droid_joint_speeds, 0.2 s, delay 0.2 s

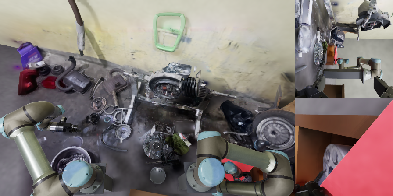R joints -12 15 108 -252 -88 -93, 52 -765 65, -9 -61 -79, 11 78 -61, 88. L joints 127 -7 68 -62 -138 -90, 383 519 261, -9 -100 0, 1 0 100, 88. Camera -114 -8 1547, 52 -1 -85, -1 -100 0

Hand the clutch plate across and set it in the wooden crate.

[-0.02, 0.11, 0.03, -0.13, 0.01, -0.02, 0.00, 0.00, 0.00, 0.00, 0.00, 0.00, 0.00, 0.00]
